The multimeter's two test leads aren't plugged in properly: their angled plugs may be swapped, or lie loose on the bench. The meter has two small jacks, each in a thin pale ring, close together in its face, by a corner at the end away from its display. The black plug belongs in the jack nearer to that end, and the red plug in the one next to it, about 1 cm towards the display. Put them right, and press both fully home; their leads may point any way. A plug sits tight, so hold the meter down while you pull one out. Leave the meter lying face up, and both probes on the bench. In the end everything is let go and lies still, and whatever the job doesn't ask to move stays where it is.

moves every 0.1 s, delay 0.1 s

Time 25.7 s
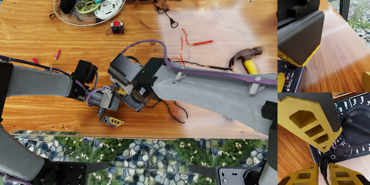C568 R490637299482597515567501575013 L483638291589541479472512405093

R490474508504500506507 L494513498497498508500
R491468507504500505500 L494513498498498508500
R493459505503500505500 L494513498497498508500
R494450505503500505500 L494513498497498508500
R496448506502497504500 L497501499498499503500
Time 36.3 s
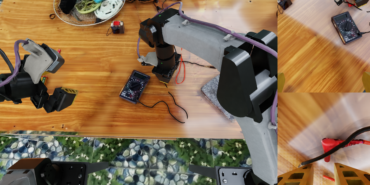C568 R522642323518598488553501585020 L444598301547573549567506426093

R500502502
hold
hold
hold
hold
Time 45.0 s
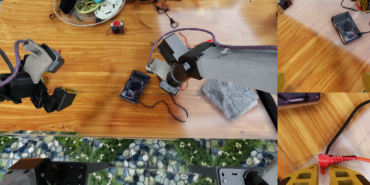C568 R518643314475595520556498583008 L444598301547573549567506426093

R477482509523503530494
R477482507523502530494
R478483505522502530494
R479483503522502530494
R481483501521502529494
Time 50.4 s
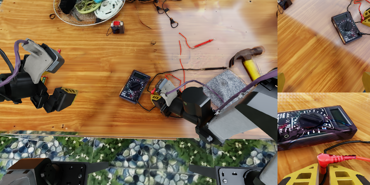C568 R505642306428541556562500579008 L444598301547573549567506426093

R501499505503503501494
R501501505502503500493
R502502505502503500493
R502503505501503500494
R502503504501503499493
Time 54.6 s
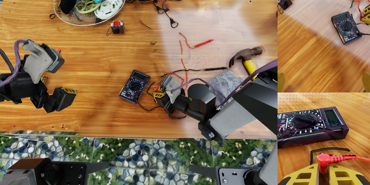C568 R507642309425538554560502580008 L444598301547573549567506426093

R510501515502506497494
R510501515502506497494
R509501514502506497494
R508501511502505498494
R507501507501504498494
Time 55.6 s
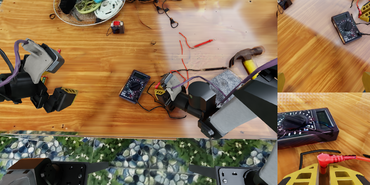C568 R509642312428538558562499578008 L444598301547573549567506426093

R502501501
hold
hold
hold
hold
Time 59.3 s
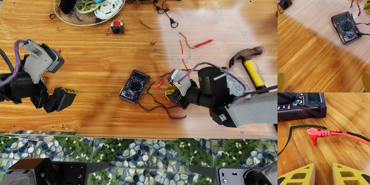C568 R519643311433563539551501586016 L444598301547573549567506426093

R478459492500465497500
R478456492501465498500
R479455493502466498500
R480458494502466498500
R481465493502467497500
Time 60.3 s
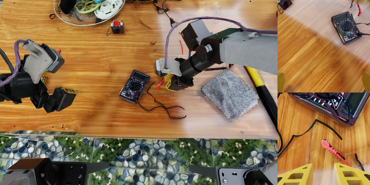C568 R518635313449585490488504599021 L444598301547573549567506426093

R482481496506470496500
R482481498507471495500
R482482499508471495500
R483482500508472496500
R483483500509472496500
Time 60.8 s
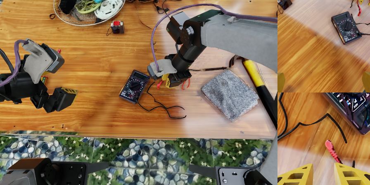C568 R517634314469593479457506590021 L444598301547573549567506426093

R484484500509472496500
R483485501510473496500
R482485502510473497500
R482485502509478499500
R482485502508482501500
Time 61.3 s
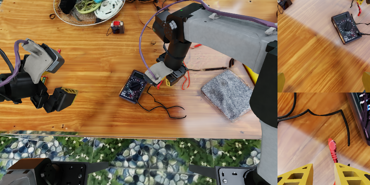C568 R517634315489597480432507573021 L444598301547573549567506426093

R483485501506488504500
R481485501505492506500
R480485501504495508500
R478485501503497509500
R477485501503497510500
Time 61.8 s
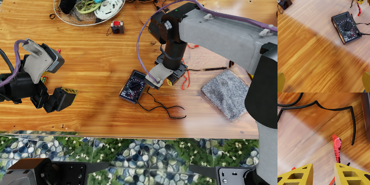C568 R519634315495598482427509568021 L444598301547573549567506426093

R477485501503498510500
R478486500503498509500
R482488501502499508500
R487489503502500507500
R492491504502501505500
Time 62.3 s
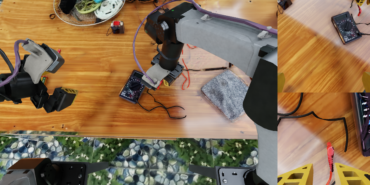C568 R514632314491598482425505566021 L444598301547573549567506426093

R496493504502501504500
R498494504503500502500
R499495504503500502500
R499495503
R501496502
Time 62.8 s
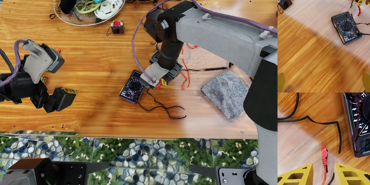C568 R513631315488598483425502566021 L444598301547573549567506426093

R501499500
R502502499
R502503499
R502503499
R502503498
R502503498
R502503498
R501502499
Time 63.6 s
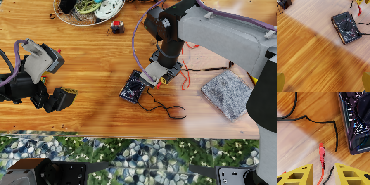C568 R512630315487598484424501566021 L444598301547573549567506426093

R501502499
hold
R501503499502500497500
R500503500505500495500
R501505501510499491500
R499505501515499489500
R499505503516500490500
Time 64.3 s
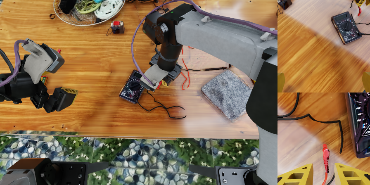C568 R513633313494599488423503563021 L444598301547573549567506426093

R499505507515501492500
R500506511511502495500
R501507511508503497500
R501505509506503498500
R500507507504503499500
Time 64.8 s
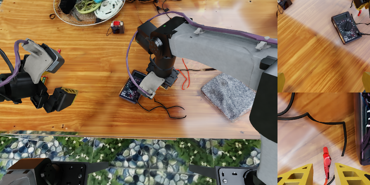C568 R513636313500600497422501562021 L444598301547573549567506426093

R500507506503502499500
R500507505503502499500
R500508504502502499500
R501509504502502498500
R500507504502502498500
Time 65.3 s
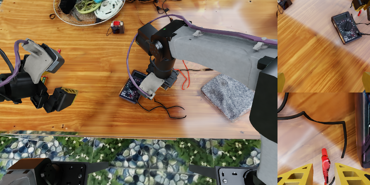C568 R513638314499600499422500563021 L444598301547573549567506426093

R501506503502502498500
R501506503501502498500
R501506502501502498500
R501505502501502498500
R501505503501502498500
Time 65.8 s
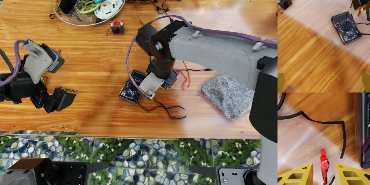C568 R513638314499600500422499563021 L444598301547573549567506426093

R501505502
R501505501
R500505500
R500505500
R500504499
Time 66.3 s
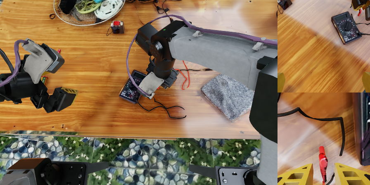C568 R513638315500600501423499564021 L444598301547573549567506426093

R500505499
R500504499
R500502499
hold
hold
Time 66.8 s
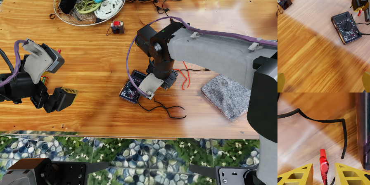C568 R513639315500600500423500564021 L444598301547573549567506426093

hold
R500499500500500500479
R500499500500500500479
R500499500500500500493
R500499500500500500493
R500499500500500500493
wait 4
R500495500
R500491500
R500481500
R499471500
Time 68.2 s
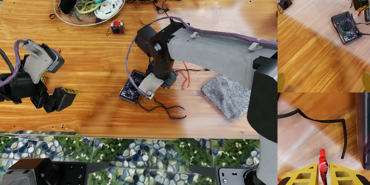C568 R513639315500600501423500564008 L444598301547573549567506426093

R495461497
R492456493
R484459484500501499493
R478465479
R486476480
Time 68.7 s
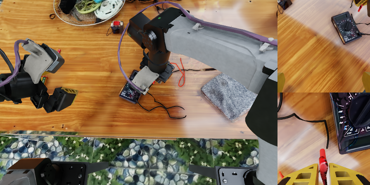C568 R505627314499600503422497563008 L444598301547573549567506426093

R486484482499502499493
R489493485499503498493
R487495487500503498493
R488495491500503499493
R489499491
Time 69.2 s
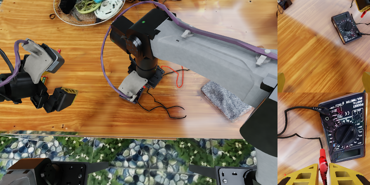C568 R497624308498600505423495563008 L444598301547573549567506426093

R493501493499503498493
R495501494499503498493
R495500494
R495499495
R496499496
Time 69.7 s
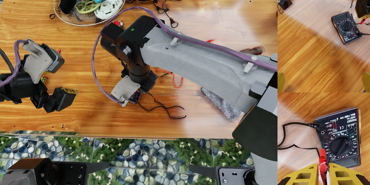C568 R494625305498600504424496564008 L444598301547573549567506426093

R497500496
R497501496500501499493
R498500497
hold
hold
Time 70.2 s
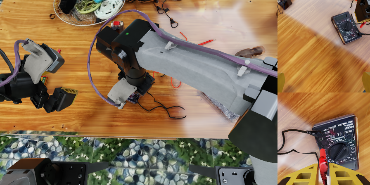C568 R492625304498600504424496565008 L444598301547573549567506426093

R502499501
R502499501
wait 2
R501502500500502499493
R502505500499503499493
R502507500499504498493
R501509500499504498493
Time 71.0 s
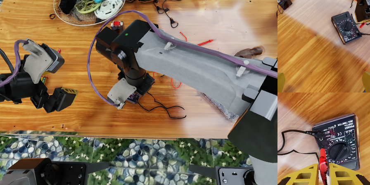C568 R492626304499600504425496567008 L444598301547573549567506426093

R501510500499504498493
R501509500499504499493
R501508500499504499493
R501509500499504499493
R500508500499503500493
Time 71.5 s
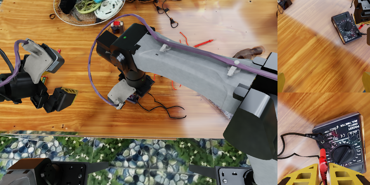C568 R492629304502600503429499570008 L444598301547573549567506426093

R500506500
R500504501
R500504501
R500504501
R500504501
R500503501
R500503500
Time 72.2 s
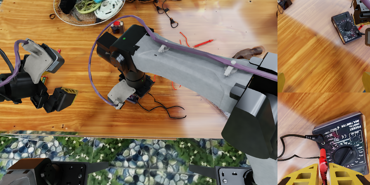C568 R493630304502600503430499571008 L444598301547573549567506426093

R500503500
hold
hold
hold
hold
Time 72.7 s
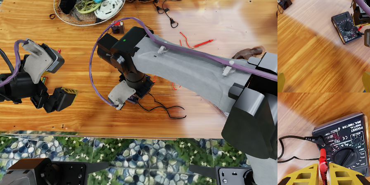C568 R493631304502600503430499571008 L444598301547573549567506426093

hold
R499501500
R498503501501500500493
R498506501
R500508501
R501507501
R501505501
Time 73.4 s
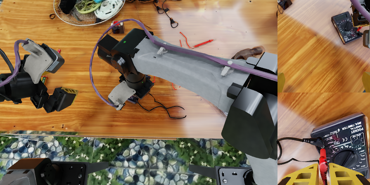C568 R493633304502600503430499571008 L444598301547573549567506426093

R500502501
hold
R500501501
R500501501500500499493
R501503501
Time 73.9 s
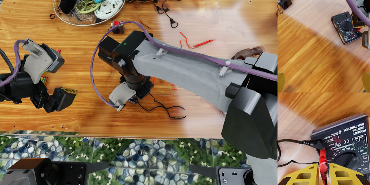C568 R492633304502600503430499571008 L444598301547573549567506426093

R501504500
R501506500499500498493
R501507500
R501508500
R501507500498500498493
R501504499
R501504499
R500502499
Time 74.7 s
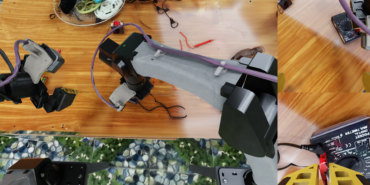C568 R493635304503600502430500571008 L444598301547573549567506426093

R501502500
R501502500
R501502500
R500502499
R501502500
R501502500
R501502500
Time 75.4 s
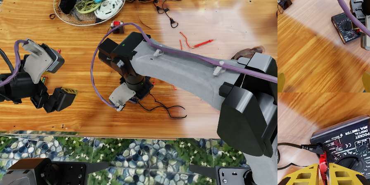C568 R493635304503600502430501571008 L444598301547573549567506426093

R500502499
R500502499
R500502499
R502505499
R502508499
R503511498
R504514497499500500493
R504515497
R504514497
R504512496
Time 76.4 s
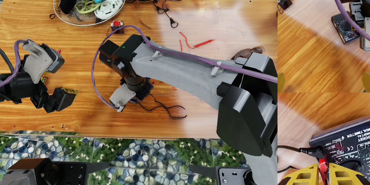C568 R493637304503600502430501571008 L444598301547573549567506426093

R504511496
R504510496
R504511496
R504512496
R504512496
R504512496
R504511496
R503511496
R503512496
R504512496
R504512496
R503512496
R503511496
R503511496
R504512496
R504511496
R503512496
R503512496
R503512496
R503512496
R503511496
R497491503502500503509
R491471510507500507500
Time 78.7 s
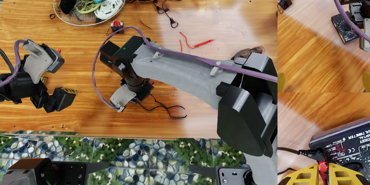C568 R493638304503600502430501571008 L444598301547573549567506426093

R491474509506500506514
R493478507505500505509
R495479505504500504508
R497481502502500503500
R499481501501500502500
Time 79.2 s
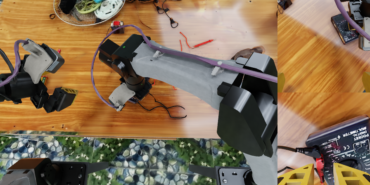C568 R492636305502600503430499571020 L444598301547573549567506426093

R501482499500500501500
R502485495497500502500
R502488493495500504500
R500490491493499507500
R499491490492499509500
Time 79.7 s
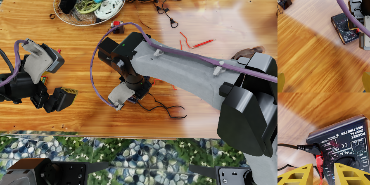C568 R491635305500600502430499571021 L444598301547573549567506426093

R500491491493499507500
R499489494496499506500
R497486496498499506500
R497486497499499505500
R498486497499499505500
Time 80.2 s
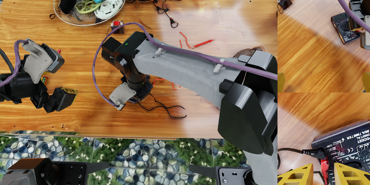C568 R492636303498600496431502572021 L444598301547573549567506426093

R499487498500499505500
R500487499500499504500
R498487501501499503500
R496489502502500503500
R497493502
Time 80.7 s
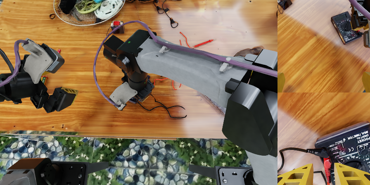C568 R492634302495600494430501571021 L444598301547573549567506426093

R498496502
R498498501
R498499501
R498499501
R499499501
R499499501
R498499501
R499499501
R499499501
R499499501
R499499501
R499499501
R499499501501500500480
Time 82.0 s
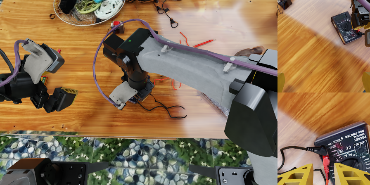C568 R492633302495600494430500571021 L444598301547573549567506426093

R499499502501500500480
R499499502501500500493
hold
hold
hold
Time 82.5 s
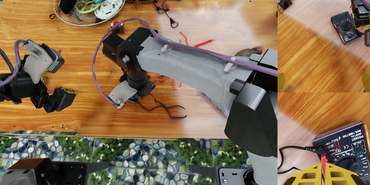C568 R491633303494600495430499571000 L444598301547573549567506426093

R500502501
R498504502
R499506502
R500510501500499498500
R502514499499499497500
R504516498498500496500
R504516498497500496500
R504516498497500496500
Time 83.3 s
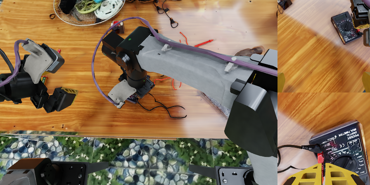C568 R491632304493600497430497571000 L444598301547573549567506426093

R504517497497500496500
R504517497497500496500
R505519496497500495500
R506520496496500495500
R506520496496500495500
R506520496496500495500
R505520495496500495500
R505519496496500495500
R505519496496500496500
R505515496497500496500
R504509497498499497500
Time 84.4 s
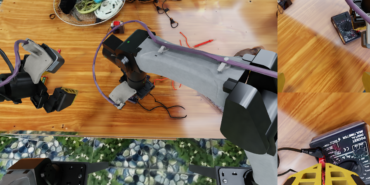C568 R491635303495600495430500571000 L444598301547573549567506426093

R503509497498499498500
R504508497
R504508497
R503508497
R503508497
R503508497
R503508497
R503508497
R503508497
R503508497
R496486502502500503500
R489464508506500508500
R490461507505500507500
R492459506504500506500
R500460501502502504514
R508464497499503502506
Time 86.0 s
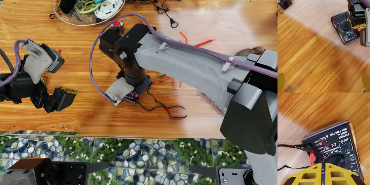C568 R489630305492600498430495571003 L444598301547573549567506426093

R520466494498510502507
R527463495498517504500
R536461495498523506514
R539456496498527508510
R536456497500528510515
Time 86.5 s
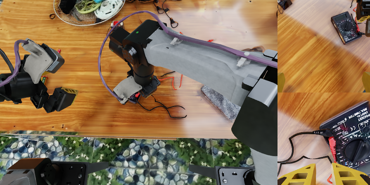C568 R501629303497600493444504583019 L444598301547573549567506426093

R529460498501526511510
R518466498502520511505
R512469500503517511509
R508470501504515511509
R508470501504514510505
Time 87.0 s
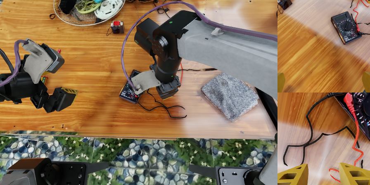C568 R513625302494599490466507594037 L444598301547573549567506426093

R507469502505513510500
R504470502505511510500
R501472502505508510500
R501472502505507510505
R501473502505507510505
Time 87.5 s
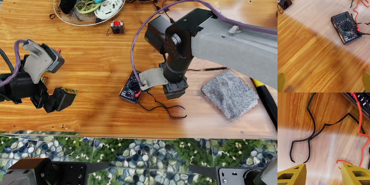C568 R517624301492599490477508597039 L444598301547573549567506426093

R503473502505507510500
R502472502506507509500
R499473502506505509500
R496473502506504509500
R495474503506503509500
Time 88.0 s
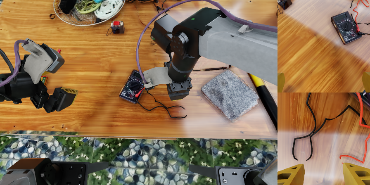C568 R519623301491599490483508598042 L444598301547573549567506426093

R495475503506502509500
R495475503506502509500
R495475503506502509500
R496476502506501508500
R496482502505501506500
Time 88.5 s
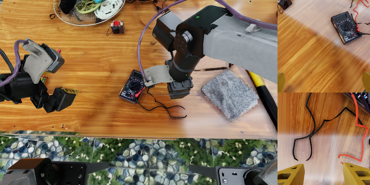C568 R519619302486599494484504599042 L444598301547573549567506426093

R498490501503500503500
R499498500
hold
hold
hold
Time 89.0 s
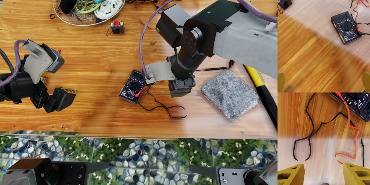C568 R518616302483598496484501599042 L444598301547573549567506426093

hold
hold
hold
hold
hold
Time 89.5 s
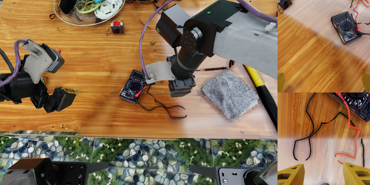C568 R518616302483598496484501599042 L444598301547573549567506426093

hold
hold
hold
hold
hold
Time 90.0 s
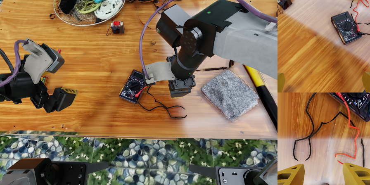C568 R518616302483598496484501599042 L444598301547573549567506426093

hold
